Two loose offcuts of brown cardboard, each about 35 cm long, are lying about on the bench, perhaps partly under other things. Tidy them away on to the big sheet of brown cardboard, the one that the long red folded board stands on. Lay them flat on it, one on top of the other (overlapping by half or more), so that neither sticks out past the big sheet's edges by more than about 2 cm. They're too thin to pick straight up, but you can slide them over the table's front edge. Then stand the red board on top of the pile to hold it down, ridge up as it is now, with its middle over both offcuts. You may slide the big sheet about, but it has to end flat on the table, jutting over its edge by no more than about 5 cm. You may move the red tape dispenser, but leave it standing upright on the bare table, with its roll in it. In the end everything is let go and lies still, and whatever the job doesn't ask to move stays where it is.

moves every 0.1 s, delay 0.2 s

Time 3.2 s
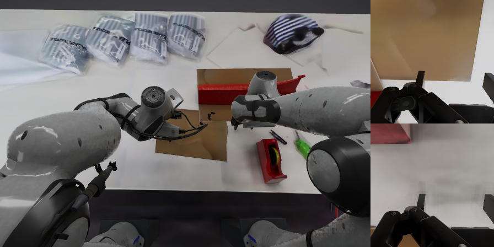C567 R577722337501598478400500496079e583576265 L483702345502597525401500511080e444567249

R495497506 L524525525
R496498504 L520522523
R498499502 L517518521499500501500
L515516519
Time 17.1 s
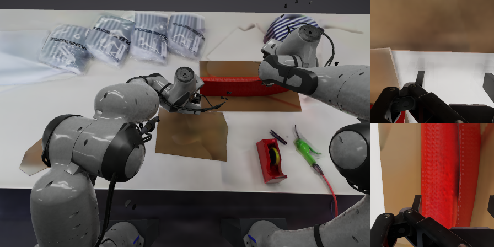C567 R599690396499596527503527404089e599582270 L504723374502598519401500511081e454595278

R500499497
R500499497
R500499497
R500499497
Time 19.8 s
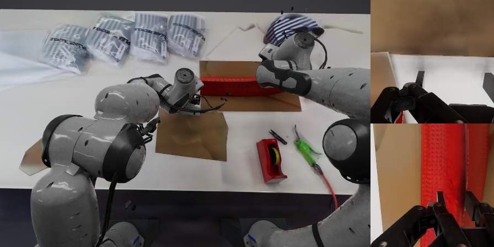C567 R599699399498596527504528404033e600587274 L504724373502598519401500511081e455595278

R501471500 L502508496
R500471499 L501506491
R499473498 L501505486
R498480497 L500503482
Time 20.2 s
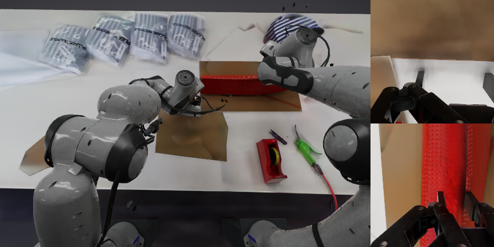C567 R600695400498596528504528404033e600586274 L505726373502598520401500510081e455595278

R498486496 L499502476500499501500
R498490496 L498502473
R498491496 L498502471
R498491496 L497502471
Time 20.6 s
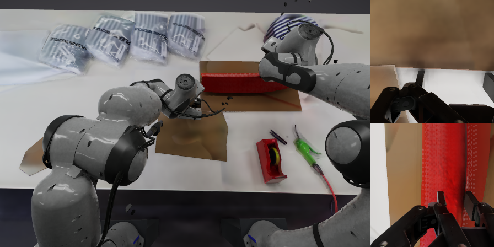C567 R600691400499596528505528404033e599585272 L505726368503598521400501509081e456593276

R498491497 L496502471
R499492497 L496502472
R499493498 L496502472500500502500
R500496498 L496502471
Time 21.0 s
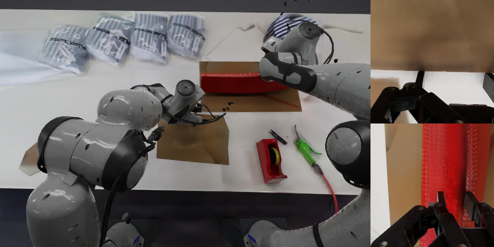C567 R600690400499596527505527404033e599584272 L506726362503598521400501508081e457590274

L497502471
L497502471
R500503499 L497502471500500502500
R500502499 L497502472
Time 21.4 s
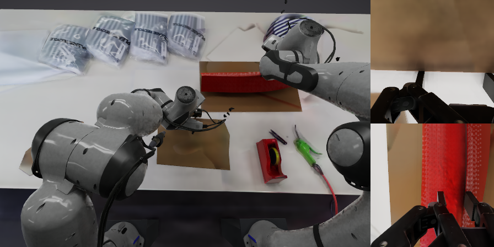C567 R600688399499596527505527404033e599583271 L505726355503598521400501507081e457586271

R500502499 L497502472
R500502499 L498502472
L498502472499501501500
L498502472
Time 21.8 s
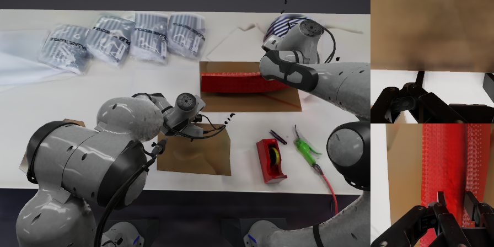C567 R600689399499596527505527404033e599583271 L505726348502598521400501506081e458584267

L497502472500500501500
L498502472
L498502471
L499502471
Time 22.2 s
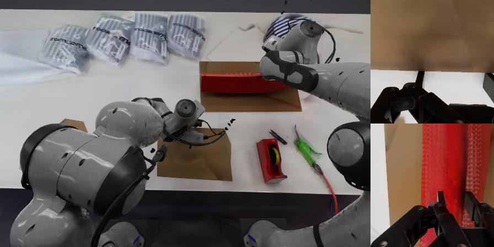C567 R600689399499596526505526404033e599583271 L505726341502598521400501505081e459581264

L499502471
L499502472499501502500
L498502472
L499502472
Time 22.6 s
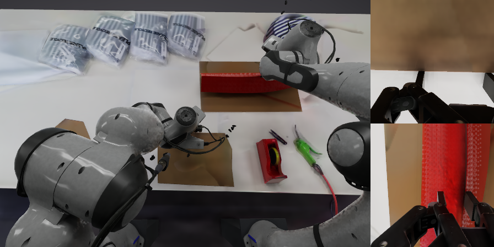C567 R600689399499596526505526404033e599583271 L505726335502598521400501504081e460579261

L499502473500501502500
L499502473
L499501473
L499501473500501501500
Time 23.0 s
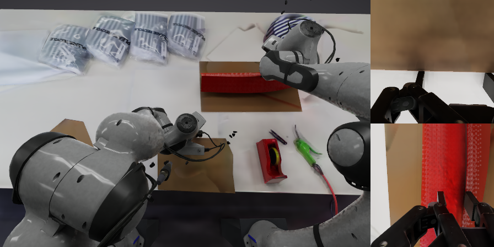C567 R600689399499596527505527404033e599583271 L505726327501598521400500503081e461576257

L500501473
L500501476
L500501480
L500498487
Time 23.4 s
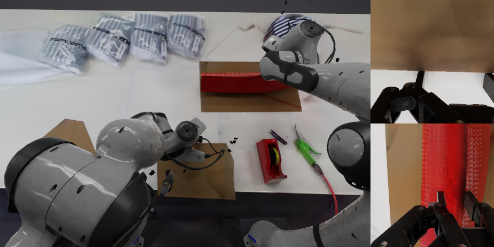C567 R600689399499596527505527404033e599583271 L505726321501598521400500502081e462575254

L500494494
L500488499
L501484502
L500482503
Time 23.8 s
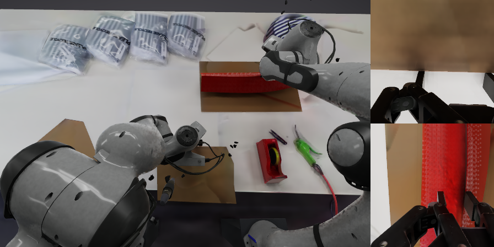C567 R600689399499596527505527404033e599583271 L504726317501598521400500502081e462573252

L499484502
L498485501499502502500
L498488500498502502500
L498489499498503502500
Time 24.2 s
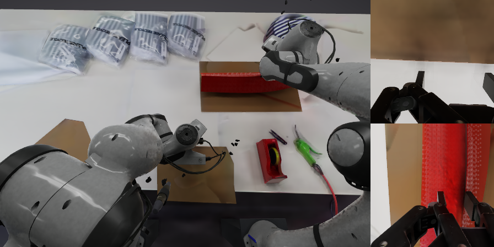C567 R600689399499596527505527404033e599583271 L505722318502598522400501501081e460572250

L498489499498503502500
L498490498499503503500
L498493498499503503500
L499495498499503503500
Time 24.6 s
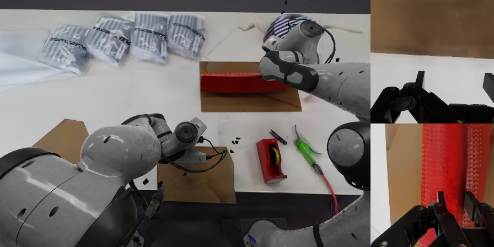C567 R600689399499596527505527404033e599583271 L505719319502598522400502500081e459570249

L499497498499503502500
L499498498499503502500
L499498499499503502500
L499498499499503502500
